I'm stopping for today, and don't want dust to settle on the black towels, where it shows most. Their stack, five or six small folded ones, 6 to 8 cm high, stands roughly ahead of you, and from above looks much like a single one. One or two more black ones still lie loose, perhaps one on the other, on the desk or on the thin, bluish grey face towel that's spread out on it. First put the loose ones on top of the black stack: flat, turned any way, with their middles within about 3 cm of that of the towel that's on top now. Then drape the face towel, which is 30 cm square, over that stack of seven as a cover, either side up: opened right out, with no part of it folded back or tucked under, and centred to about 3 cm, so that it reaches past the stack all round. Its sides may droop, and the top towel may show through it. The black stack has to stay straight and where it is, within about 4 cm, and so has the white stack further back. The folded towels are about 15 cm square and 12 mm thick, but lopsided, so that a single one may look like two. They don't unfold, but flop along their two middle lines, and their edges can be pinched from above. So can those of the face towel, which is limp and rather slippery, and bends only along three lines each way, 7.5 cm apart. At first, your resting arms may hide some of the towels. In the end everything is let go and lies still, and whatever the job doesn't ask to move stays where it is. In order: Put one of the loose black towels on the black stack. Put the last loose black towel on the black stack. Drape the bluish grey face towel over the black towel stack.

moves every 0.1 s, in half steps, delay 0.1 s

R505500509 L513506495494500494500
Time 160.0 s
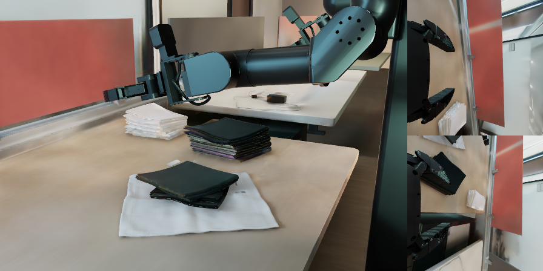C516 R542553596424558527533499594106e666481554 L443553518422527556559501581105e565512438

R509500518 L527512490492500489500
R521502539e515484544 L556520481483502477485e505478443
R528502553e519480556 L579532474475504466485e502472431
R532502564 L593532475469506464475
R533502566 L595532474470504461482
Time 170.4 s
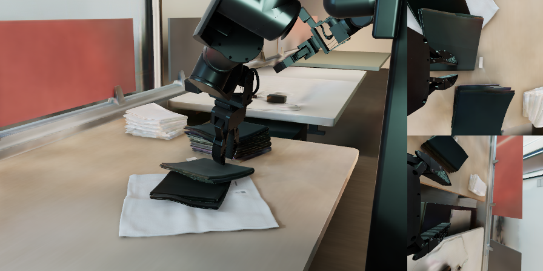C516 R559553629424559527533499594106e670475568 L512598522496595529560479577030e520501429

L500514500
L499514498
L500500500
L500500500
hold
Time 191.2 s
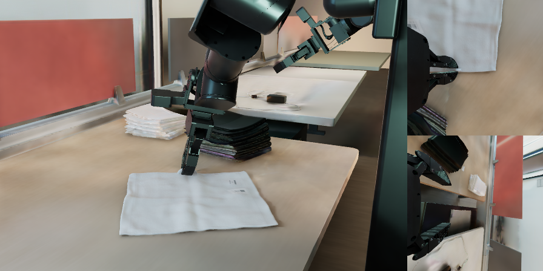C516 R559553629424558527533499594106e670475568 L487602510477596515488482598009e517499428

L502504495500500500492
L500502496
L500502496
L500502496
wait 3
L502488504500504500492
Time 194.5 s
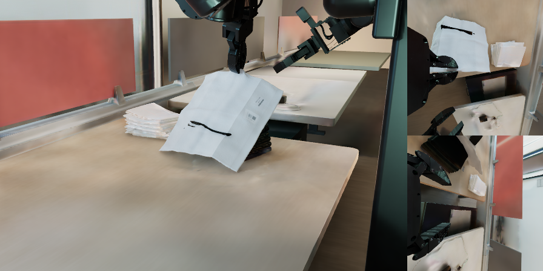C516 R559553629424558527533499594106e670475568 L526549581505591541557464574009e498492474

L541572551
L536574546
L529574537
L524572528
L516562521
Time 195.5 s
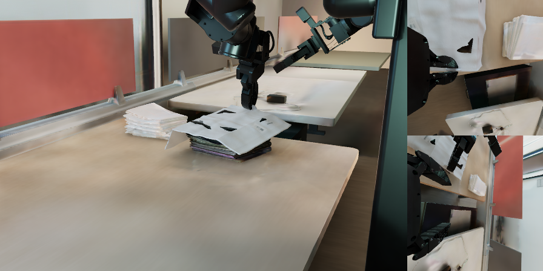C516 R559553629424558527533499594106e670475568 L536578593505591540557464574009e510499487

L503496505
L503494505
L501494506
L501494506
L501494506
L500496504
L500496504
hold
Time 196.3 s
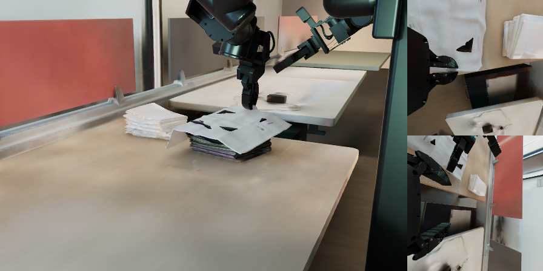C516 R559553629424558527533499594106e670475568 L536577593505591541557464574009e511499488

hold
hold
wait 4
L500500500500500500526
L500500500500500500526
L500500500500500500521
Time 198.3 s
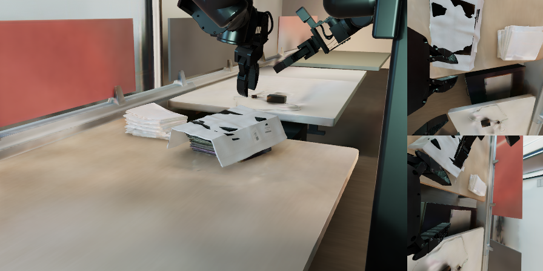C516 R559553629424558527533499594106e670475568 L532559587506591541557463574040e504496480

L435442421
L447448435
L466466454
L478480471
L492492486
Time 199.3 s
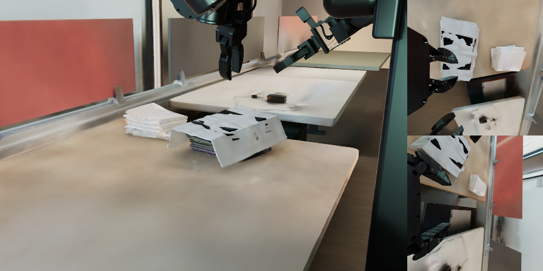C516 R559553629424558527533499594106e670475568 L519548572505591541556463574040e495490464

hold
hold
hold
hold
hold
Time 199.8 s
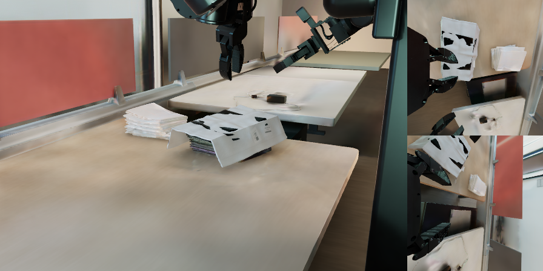C516 R559553629424558527533499594106e670475568 L519548572505591541557463574040e495490464

hold
hold
hold
hold
hold
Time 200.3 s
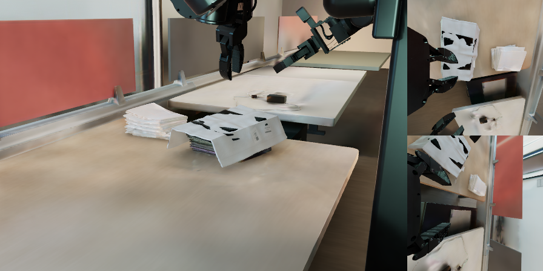C516 R559553629424558527533499594106e670475568 L519548572505591541557463574040e495490464

done
